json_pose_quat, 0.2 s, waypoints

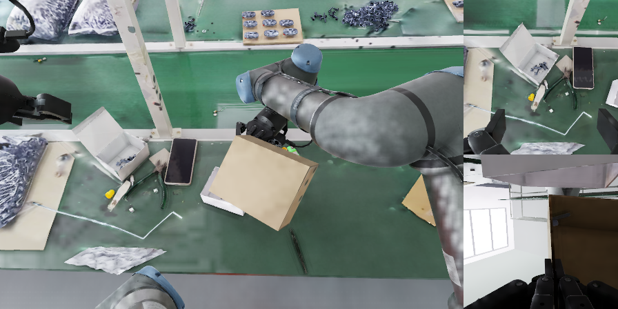R 464 31 152, -78 63 -5, -63 -78 2, 4. L 370 367 407, 45 -1 -89, 1 -100 2, 88. Camera -9 -6 851, 56 6 -83, 3 -100 -5
{"right": {"position": [0.464, 0.031, 0.152], "rotation": [0.222, -0.680, 0.249, 0.653], "gripper": 0.004}, "left": {"position": [0.370, 0.367, 0.407], "rotation": [0.009, 0.973, 0.008, 0.230], "gripper": 0.088}}

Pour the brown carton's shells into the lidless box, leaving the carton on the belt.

{"right": {"position": [0.468, 0.020, 0.148], "rotation": [0.264, -0.641, 0.228, 0.683], "gripper": 0.000}}
